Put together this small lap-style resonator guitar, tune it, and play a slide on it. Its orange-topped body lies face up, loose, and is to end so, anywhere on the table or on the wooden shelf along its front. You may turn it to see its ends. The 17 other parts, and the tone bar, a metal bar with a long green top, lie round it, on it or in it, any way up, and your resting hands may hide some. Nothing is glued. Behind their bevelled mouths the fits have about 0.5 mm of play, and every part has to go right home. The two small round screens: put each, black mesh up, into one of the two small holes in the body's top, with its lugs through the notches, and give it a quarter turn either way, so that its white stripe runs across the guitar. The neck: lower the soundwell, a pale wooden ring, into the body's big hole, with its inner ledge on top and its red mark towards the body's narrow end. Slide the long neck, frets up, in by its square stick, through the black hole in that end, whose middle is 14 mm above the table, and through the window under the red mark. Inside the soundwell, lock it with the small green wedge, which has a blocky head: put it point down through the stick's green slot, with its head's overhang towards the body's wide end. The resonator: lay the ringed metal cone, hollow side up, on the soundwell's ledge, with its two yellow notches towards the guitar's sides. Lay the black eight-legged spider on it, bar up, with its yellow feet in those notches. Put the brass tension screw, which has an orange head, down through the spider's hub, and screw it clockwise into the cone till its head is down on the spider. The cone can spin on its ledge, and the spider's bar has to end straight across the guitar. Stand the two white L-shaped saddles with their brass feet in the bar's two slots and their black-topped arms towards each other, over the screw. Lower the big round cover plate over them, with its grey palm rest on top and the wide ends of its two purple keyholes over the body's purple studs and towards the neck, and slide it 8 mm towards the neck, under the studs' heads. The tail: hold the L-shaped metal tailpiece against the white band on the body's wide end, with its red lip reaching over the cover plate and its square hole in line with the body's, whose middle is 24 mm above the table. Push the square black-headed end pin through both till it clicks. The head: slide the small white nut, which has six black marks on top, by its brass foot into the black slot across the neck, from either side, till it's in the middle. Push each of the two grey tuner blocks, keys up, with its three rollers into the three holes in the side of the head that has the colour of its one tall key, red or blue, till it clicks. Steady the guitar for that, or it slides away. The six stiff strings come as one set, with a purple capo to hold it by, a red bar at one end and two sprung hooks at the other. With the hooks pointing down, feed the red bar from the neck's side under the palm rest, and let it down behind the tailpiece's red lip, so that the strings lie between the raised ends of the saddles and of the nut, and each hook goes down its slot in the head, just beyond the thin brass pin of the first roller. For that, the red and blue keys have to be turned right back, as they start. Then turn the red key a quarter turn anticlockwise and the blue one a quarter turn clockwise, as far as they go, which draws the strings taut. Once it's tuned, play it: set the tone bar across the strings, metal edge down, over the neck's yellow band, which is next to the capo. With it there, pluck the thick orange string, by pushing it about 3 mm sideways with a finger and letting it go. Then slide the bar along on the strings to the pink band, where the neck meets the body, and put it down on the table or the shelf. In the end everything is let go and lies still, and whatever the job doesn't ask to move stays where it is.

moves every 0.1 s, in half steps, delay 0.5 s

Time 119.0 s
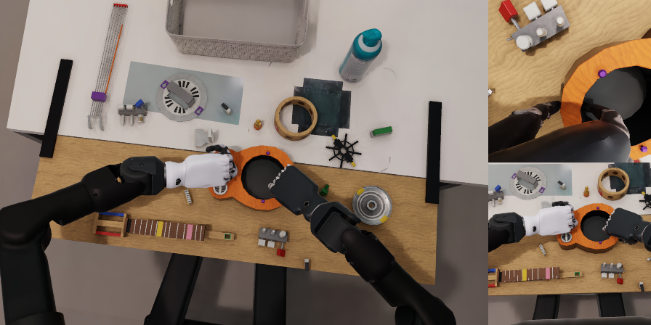C579 R524751278500600500421500562023e583709214 L488746297518587545593500463030e403693255

R502504502 L497514490
R502504502 L497514490
R502504502 L497512490
R502504502 L497510492
R502504502 L497510492
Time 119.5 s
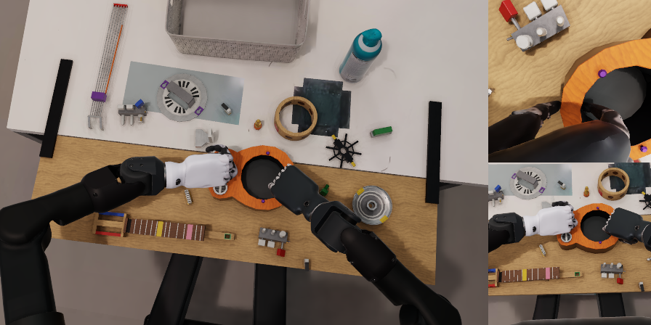C579 R524751278500600500421500562023e584706215 L488746297518587546593499463030e403693255

R502504502 L497508494
R502504500 L497508494
R502504502 L497508494
R502504502 L500504498
R502504502 L500502498
R502504500 L502502498498486502490
R502504502 L502502498500472502490
R502504502 L503502496498466498490
L505502495498464498490
L506502497498464498490
L506500499500464500476
R502504498 L504500501500464500477
R502504498 L506500501500464500478e518554484
R502504498 L504500503500464500479e523564479
R499504496 L504502503497462496481
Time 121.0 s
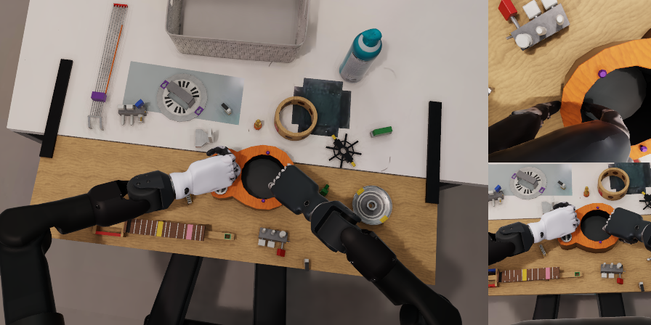C579 R524751278500600500421500561023e584706215 L488746296506587549599501486028e402697253

R499504496 L503500504497476496490
R502502498 L495498507500490498500
R502502498 L493498507
R502502498 L493498507
R502504498 L493498509
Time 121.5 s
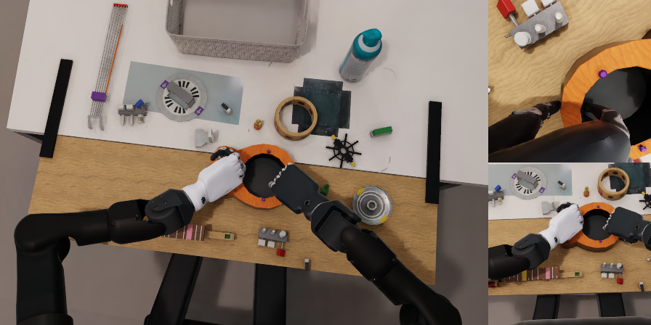C579 R524751278500600501421500562023e584706215 L491746296492587549599501515007e407706251

R502502498 L493498509
L493498509
L495498507
R504502499 L495498507
R502502498 L495498507
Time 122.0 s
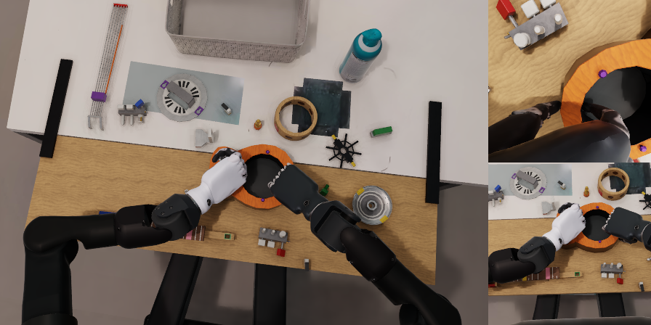C579 R524751278500600501421500561023e584706216 L491746295490587548598500521000e409709250

L495498507
L495500505
L495500505
L504492497500500500540
L515486492502502498540
L511478491500502500532e503518492
L520470481500506498511e503522490
L521458477499506494506
L521454475499506494500
L516468482505522495500
L511482489511536494500e466496490
L497496494512540496500e458496487
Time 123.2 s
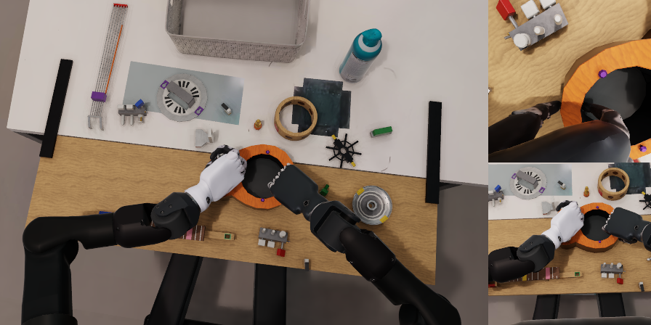C579 R523751278500600501421500562023e584706216 L490744297487587548597502524039e408709250

L491504495510538497500
L492504497512536496500
L496502497512538498500
L495504493512538498500
L497502494512538498500
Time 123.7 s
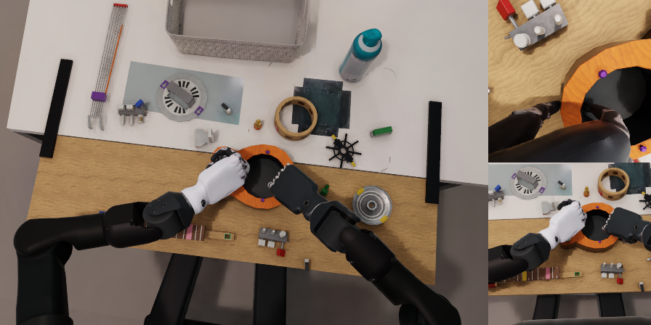C579 R523751278500600501421500562023e584706216 L491738294497585553600498509041e405708249

L497500496512538498500
L497502496512540498500
L499502496512540496500
L499504496510538499500
L504506499508532499500
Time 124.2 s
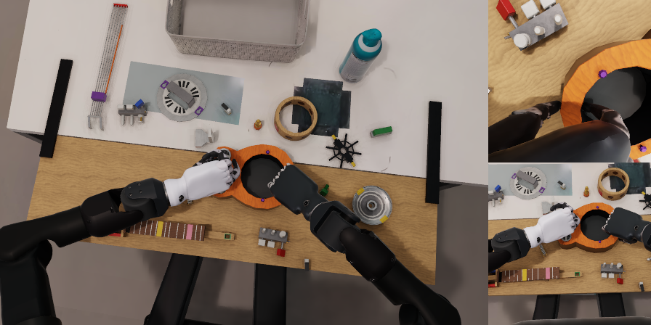C579 R523751278500600501421500562023e584706216 L488739295516579559598496479041e397705247

L510506501508526497500
L518504498506522497500
L519502491502514498500
L519496489502508498500
L518494486500508498500
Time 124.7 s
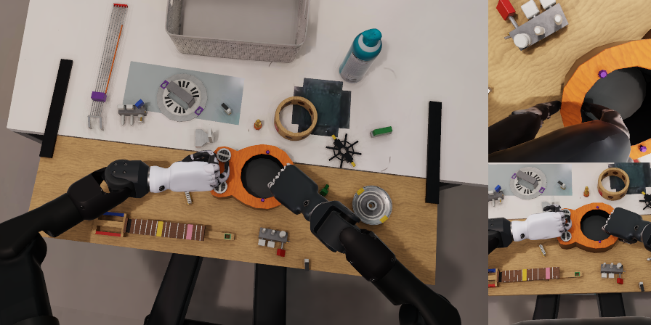C579 R523751278500600501421500562023e584706216 L484741296535573559587499451041e396702248

L518496484500508498500
L518496484500508498500
L520496483500508498500
L515496488
L509496493
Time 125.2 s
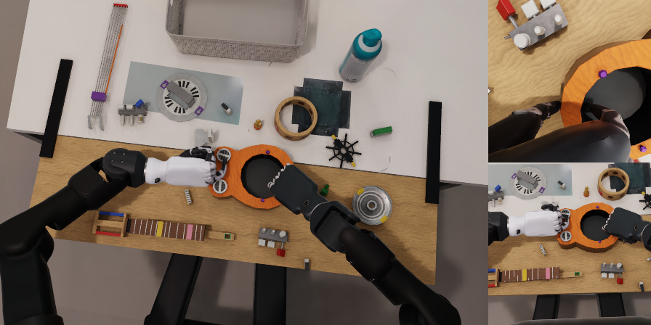C579 R523751278500600501421500562023e584706216 L483742298540571558582500443041e400702250

L503498496
hold
hold
hold
hold
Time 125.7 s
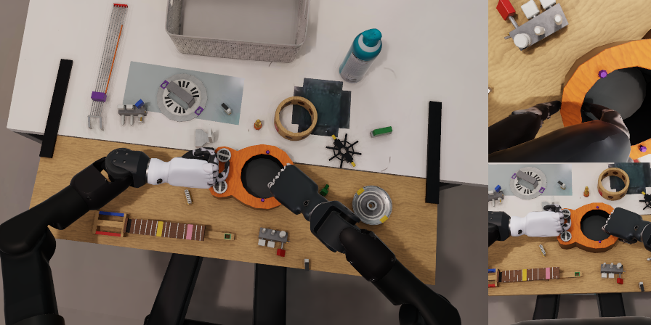C579 R523751278500600501421500562023e584706216 L485742297542570558581500441041e400702250

L502500500498482498500
L506500499496466499500
L505502493492462497500
L501502494492460497500
L501500496492460497500
L505500493492460497500
L507500493494460497500
L511500491494462497500
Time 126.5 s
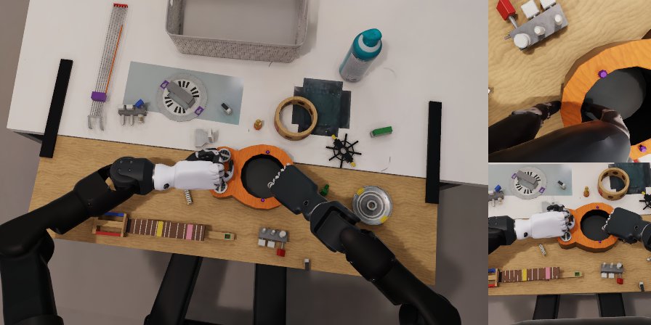C579 R523751278500600501421500561023e584706216 L487742297534571562588500453041e399704249

L513500490492462497500
L511500494494460497500
L513498494493460495500e545548486
L515500492493462495500e550552483
L515502492491462495500
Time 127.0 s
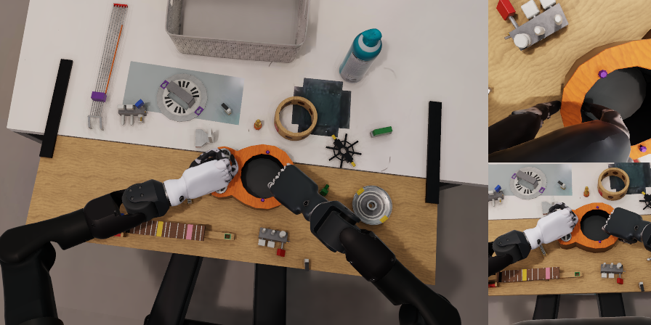C579 R523751278500600501421500561023e584706216 L487742298510574566599498487041e399710245

L513504492492460497500
L513502494494460497500
L517502494494462497500e576542480
L516502496492460497500e581542475
L513508494489460495500
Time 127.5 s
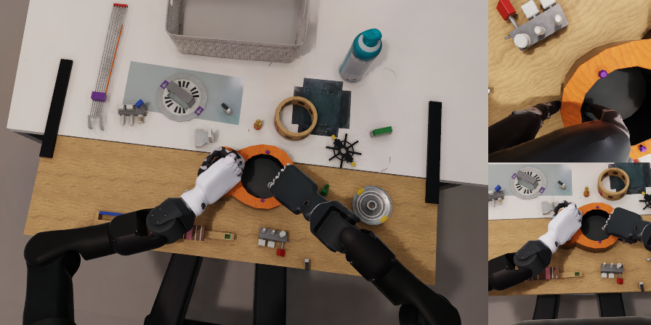C579 R523751278500600501421500561023e584706216 L489742298488577563597497522041e408719243

L512512496492464497500
L508514501492466497500
L504512501494478499500e549522475
L504506501498492498500e525520479
L500510498
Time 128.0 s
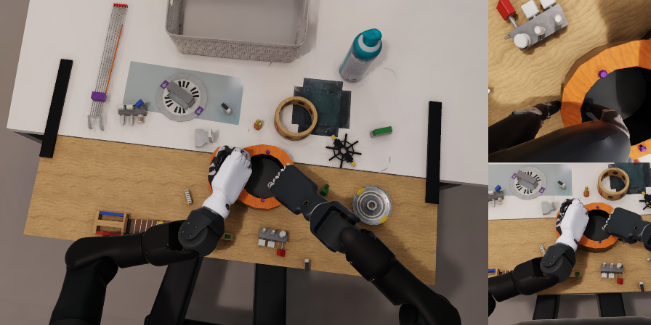C579 R523751278500600501421500561023e584706216 L491741298469580552584498555041e424727240

L496510499
L494506501
L496504501
L496502501
hold
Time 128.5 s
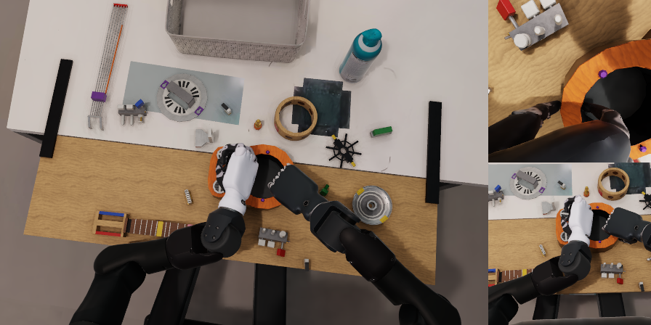C579 R523751278500600501421500561023e584706216 L493742298462582543573498569041e436731236

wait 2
L494506503498500502500
L492510503
L492510503
L495512505e504516481
L495512507e507518477
L494516503
L498514500
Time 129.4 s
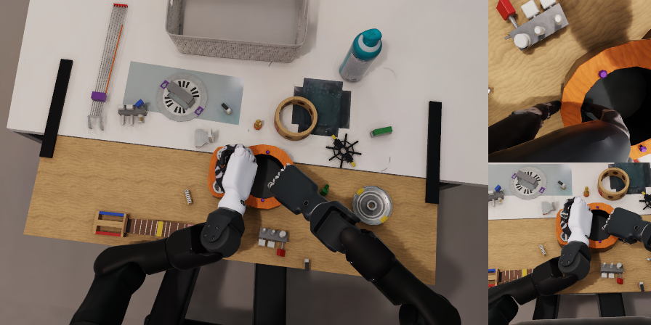C579 R523751278500600501421500561023e584706216 L492743298461582542572499569041e436731236

L498508502
L498506500
L498506500
L500506500
L500506498
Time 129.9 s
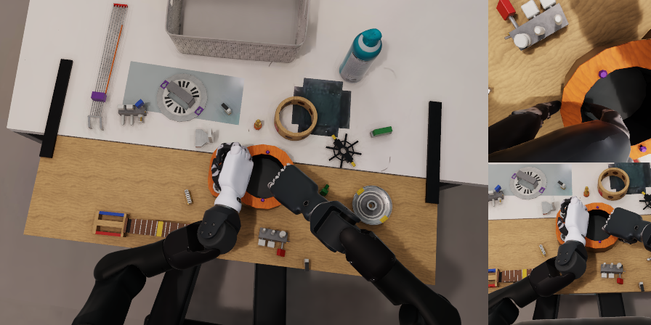C579 R523751278500600501421500561023e584706216 L490746299460582542572500569041e435734233

L500506498
L500506498
L500504500
L498504500
L500504500498500500460
L500504500498500500460
L500504498498500500472
L500504498498500500472
L500502500498500500472
L502502498498514500490
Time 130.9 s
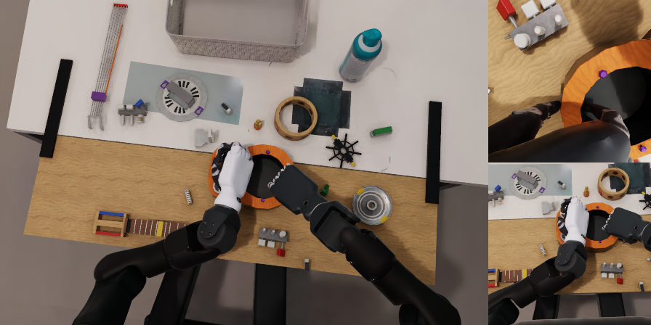C579 R523751278500600501421500561023e584706216 L490746300460581542572499569037e435734233

L502502498500530500490
L498502498500538500490
L496502497500538502490
L494502499500538502490
L494502499500538502490
L494502497501538504490
L494502499501536504490
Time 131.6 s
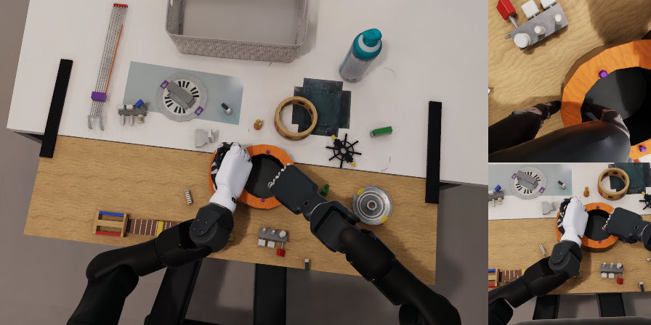C579 R524751278500600501421500562023e584706216 L490746300466582546580499560032e430733234

L496502499501536504490
L494502499501536504490
L494502499501538504490
L494502499501538504490e456446530
L494502499503538504490e460440533
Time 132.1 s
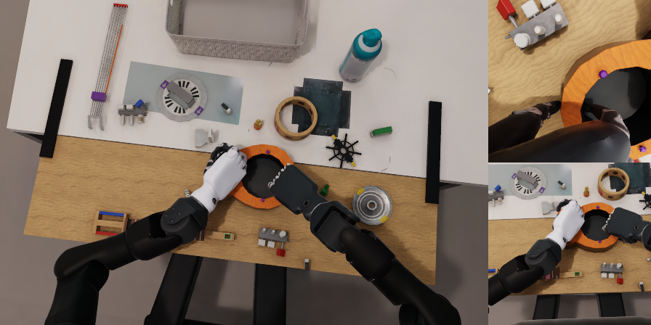C579 R524751278500600501421500562023e584706216 L490746299483582554595498532032e416729236

L496502501503538504490
L494502501501536504490
L494502501501536504490
L496502501501538504490e494446533
L496502501503538504490e501442536
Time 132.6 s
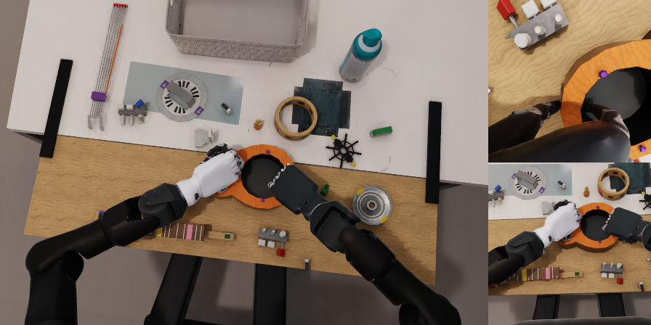C579 R524751278500600501421500562023e584706215 L489746299502582557600497501032e406721240

L496502501503538506490
L496502503503538506490
L498502502501538504490
L499502504501536504490
L498502502503522506490e525470523
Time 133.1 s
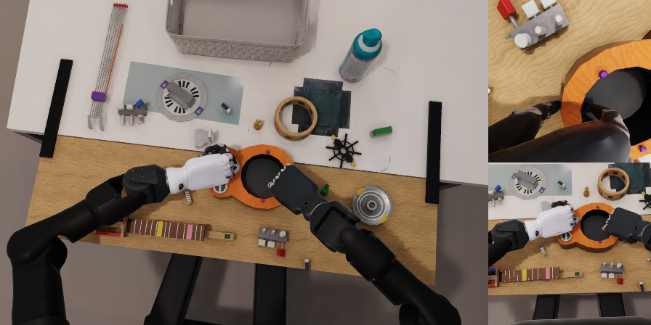C579 R524751278501600501421500561023e584706215 L489746299520582554595497470032e402710246

L500502502503508506490e510478513
hold
hold
hold
hold
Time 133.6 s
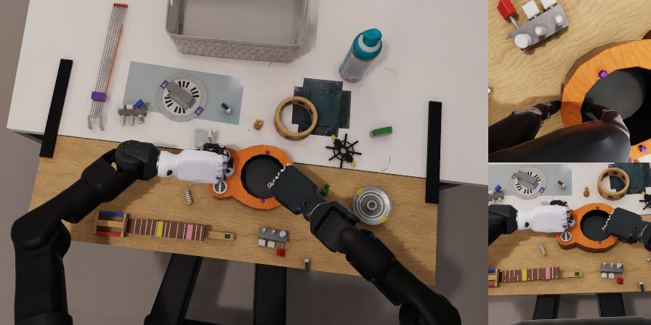C579 R523751278501600501421500561023e584706215 L488746299536581546582497442032e407702252

hold
hold
L500502500500500500517
L500500500500500500517
L498502500500500500514
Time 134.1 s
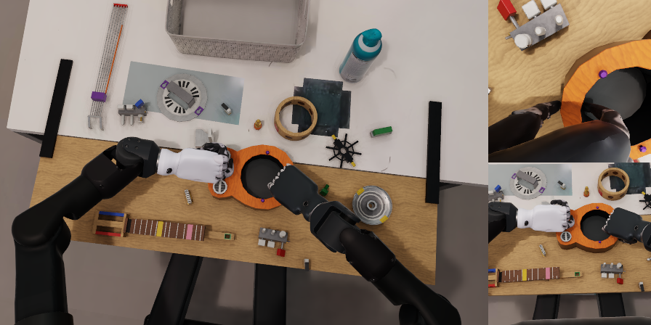C579 R523751278501600501421500561023e584706215 L488746299535582546580498441032e408700254

L498502500500500500505
L498500500
hold
hold
L498494500
L496486497
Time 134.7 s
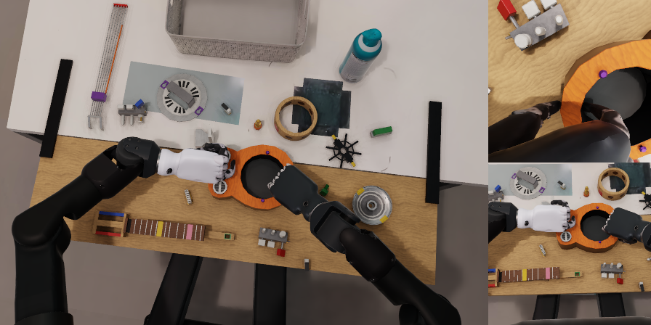C579 R523751278501600501421500561023e584706215 L488746299536581546580499440039e408700254

L491476493
L488468487
L484460482e466460502
L478454483e460452501
L483466492
L496478499
L506486497
L507488495
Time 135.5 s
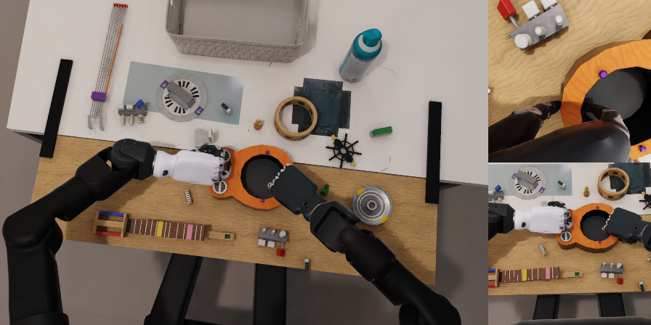C579 R523751278501600501421500561023e584706215 L485744297534582546581499441040e404698253

L506492499
L504494499
L502496500
hold
hold
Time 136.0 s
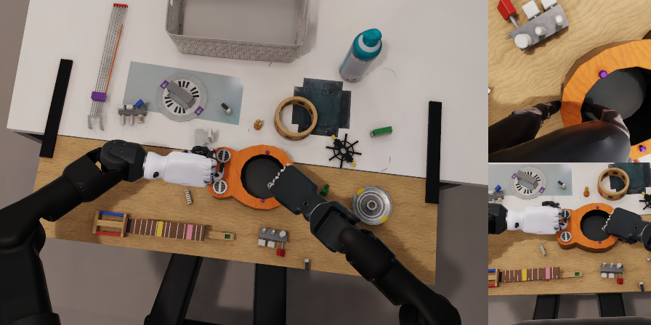C579 R523751278501600501421500561023e584706215 L482740296534582546581500441040e400693253

hold
R501494506502502500522
R499488508502502502522
R499488508502502502518
R496480515504502503505
R496472515504502503500
R496464515506502503500
R496444517507502505500e512462515
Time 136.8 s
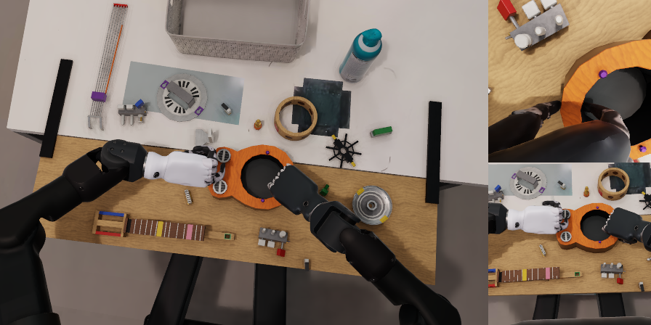C579 R524752278501600500421501561028e584706215 L482739296534582546580499441040e400693253

R496430517507502505500e514450518
R501440522510502501500
R499458522510502501500
R496476515506502503500
R496480515504502503500
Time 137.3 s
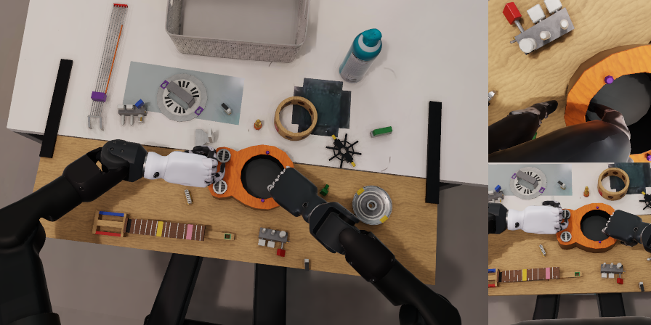C579 R524752276501600497421503561035e584706216 L482739296534582546580499441040e400693253

R496478515506502503500
R496478513506502503500
R497484510
R499488508
R501494506
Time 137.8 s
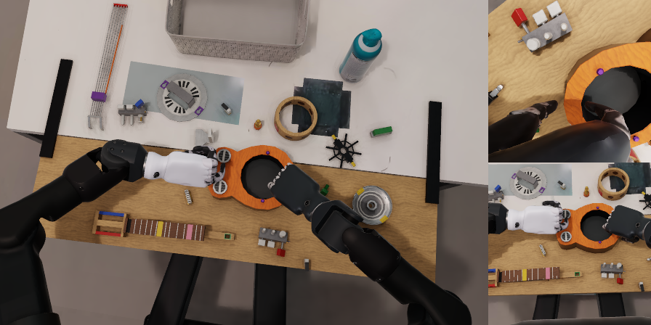C579 R524746277502600499421502561035e586701217 L482739296534582546580499441040e400693253

R501496504
hold
hold
hold
hold
